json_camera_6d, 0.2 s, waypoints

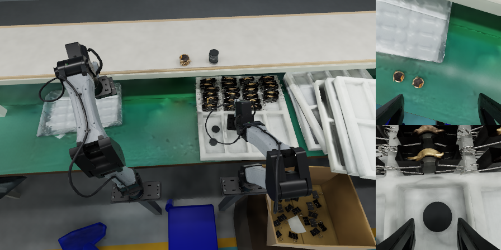R 224 -23 982, 3 -17 99, 100 2 -2, 46. L -327 -113 787, -13 14 98, 94 -30 17, 80. Camera 918, 0 -48 -88
{"right": {"position": [0.224, -0.023, 0.982], "rotation": [0.015, -0.986, -0.169, 1.000, 0.019, -0.023], "gripper": 0.046}, "left": {"position": [-0.327, -0.113, 0.787], "rotation": [-0.318, -0.943, 0.094, 0.939, -0.300, 0.169], "gripper": 0.080}}

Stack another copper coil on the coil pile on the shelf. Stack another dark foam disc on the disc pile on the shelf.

{"right": {"position": [0.226, -0.021, 1.004], "rotation": [0.014, -0.984, -0.176, 1.000, 0.017, -0.017], "gripper": 0.046}, "left": {"position": [-0.362, -0.071, 0.814], "rotation": [-0.317, -0.944, 0.092, 0.940, -0.300, 0.164], "gripper": 0.067}}
